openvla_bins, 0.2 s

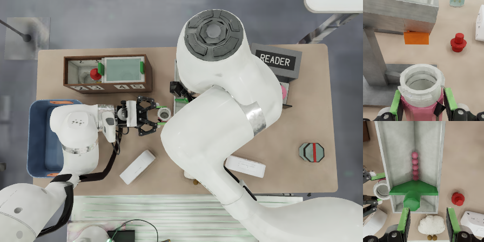R 43 -71 586, 1 8 100, 100 2 -1, 43. L -63 -20 760, 93 -4 36, 8 99 -9, 49. Camera 845, -1 -8 -100

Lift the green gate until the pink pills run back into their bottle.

112 131 127 128 127 128 135 141 128 137 129 128 130 29
